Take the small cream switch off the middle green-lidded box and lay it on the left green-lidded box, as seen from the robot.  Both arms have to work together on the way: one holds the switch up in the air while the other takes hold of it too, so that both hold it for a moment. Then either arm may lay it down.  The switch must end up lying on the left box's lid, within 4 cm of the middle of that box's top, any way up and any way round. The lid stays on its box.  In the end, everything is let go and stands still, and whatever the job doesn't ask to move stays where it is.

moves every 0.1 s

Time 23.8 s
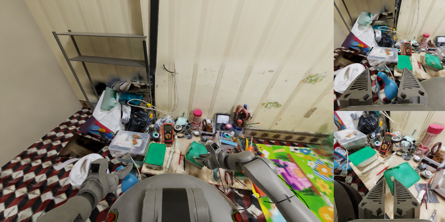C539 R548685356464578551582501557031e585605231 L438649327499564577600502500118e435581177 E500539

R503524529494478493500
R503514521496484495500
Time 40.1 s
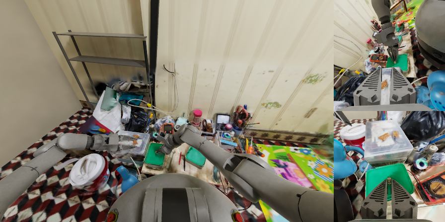C539 R480697373450584519536500593012e549594282 L451660367568559543506554416034e390575255 E500539

R500500500
R500500500
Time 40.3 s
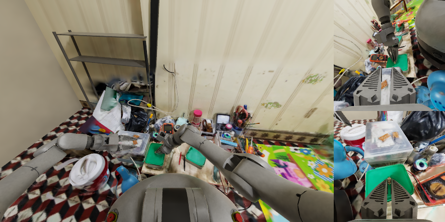C539 R480697374449584519535500594012e549594282 L451660367568559543506554416034e390575255 E500539

hold
hold
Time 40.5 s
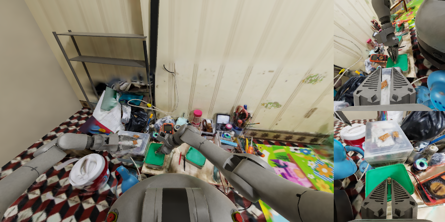C539 R480697373450584519535500593012e549594282 L451660367568559543506554416034e390575255 E500539

R500500500500500500518
R500500500500500500518
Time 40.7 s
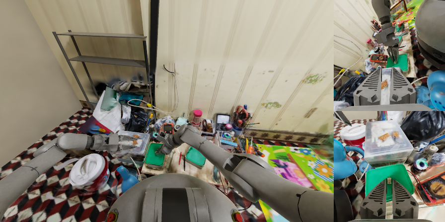C539 R480697373450584519536500593019e549594282 L451660367568559543506554416034e390575255 E500539

R500500500500500500511
hold
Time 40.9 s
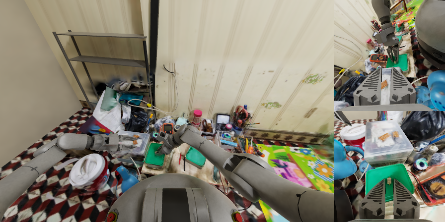C539 R480697373450584519536500593029e549594282 L451660367568559543506554416034e390575255 E500539

hold
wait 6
R500493500500500501506
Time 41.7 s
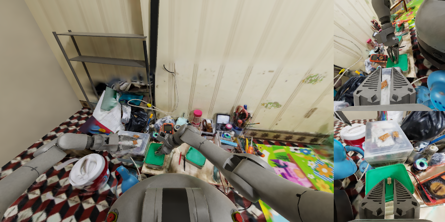C539 R480696374449584520535500594031e549595281 L451660367568559543506554416034e390575255 E500539

R501486500501500502506
R504478498501500503500
